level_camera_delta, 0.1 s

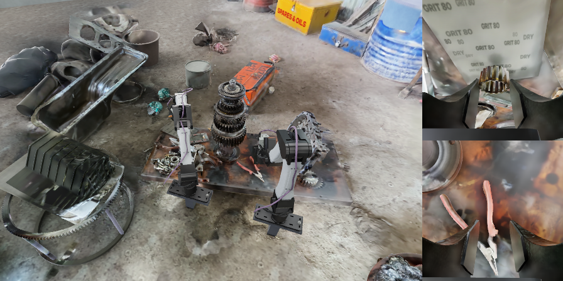R 279 1009 844, -11 64 76, 99 -1 15, 44. L -160 1051 1132, -9 99 11, 70 -1 71, 44. Camera 1095, 1 72 70, 100 -1 0

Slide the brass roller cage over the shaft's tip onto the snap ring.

R494509509507499502499 L482502505502503505486
